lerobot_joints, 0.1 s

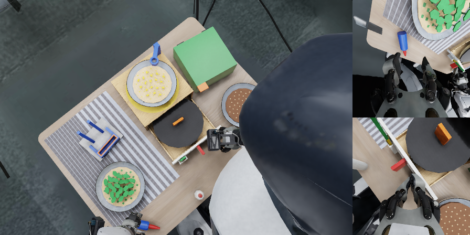R joints -91 -42 29 -113 -71 12 23, 194 -45 61, 42 56 -71, 79 -61 -2, 0. L joints 135 -9 -90 -124 -38 41 -14, 150 328 114, 0 -18 -98, 62 -77 14, 51. Camera 176 135 1134, 15 -13 -98, -65 -76 0
{"right_j1.pos": -90.5, "right_j2.pos": -41.9, "right_j3.pos": 28.9, "right_j4.pos": -113.2, "right_j5.pos": -70.7, "right_j6.pos": 12.2, "right_j7.pos": 22.5, "right_grip.pos": 0, "left_j1.pos": 134.9, "left_j2.pos": -9.1, "left_j3.pos": -89.5, "left_j4.pos": -124.1, "left_j5.pos": -38.2, "left_j6.pos": 40.9, "left_j7.pos": -14.3, "left_grip.pos": 42}

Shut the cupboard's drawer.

{"right_j1.pos": -86.6, "right_j2.pos": -43.4, "right_j3.pos": 31.1, "right_j4.pos": -110.9, "right_j5.pos": -68.2, "right_j6.pos": 9.3, "right_j7.pos": 23.9, "right_grip.pos": 0, "left_j1.pos": 126.1, "left_j2.pos": -10.6, "left_j3.pos": -81.5, "left_j4.pos": -123.2, "left_j5.pos": -36.3, "left_j6.pos": 44.4, "left_j7.pos": -15.2, "left_grip.pos": 43}
